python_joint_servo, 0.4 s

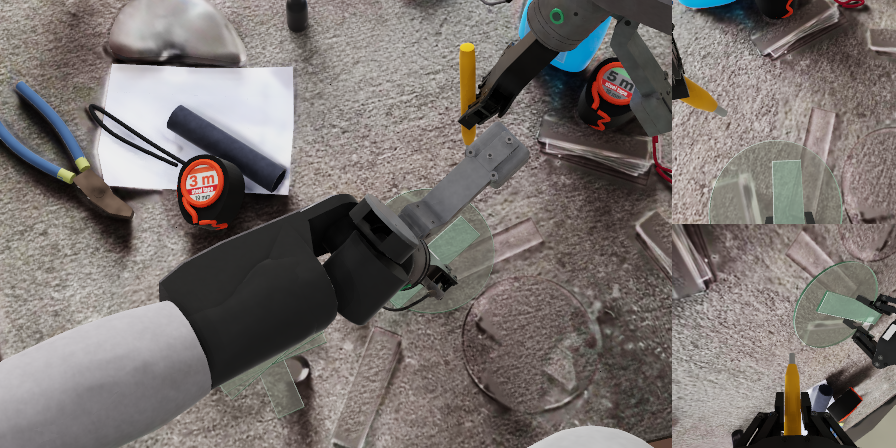R joints 102 63 -119 -88 -94 -56 -32, 428 -239 115, 5 46 -89, -54 76 36, 15. L joints -80 8 108 -94 -96 47 16, 330 -141 29, 8 -36 -93, -97 -24 1, 29. Camera 126 80 1050, 27 -14 -95, -47 -88 0
right.servo_j([1.776, 1.095, -2.075, -1.541, -1.635, -0.975, -0.559])
right.gripper.move(0.015)
left.servo_j([-1.400, 0.143, 1.882, -1.634, -1.674, 0.825, 0.286])
left.gripper.move(0.029)

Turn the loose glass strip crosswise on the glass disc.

right.gripper.move(0.000)
left.servo_j([-1.522, 0.097, 1.997, -1.560, -1.349, 0.735, -0.185])
left.gripper.move(0.015)
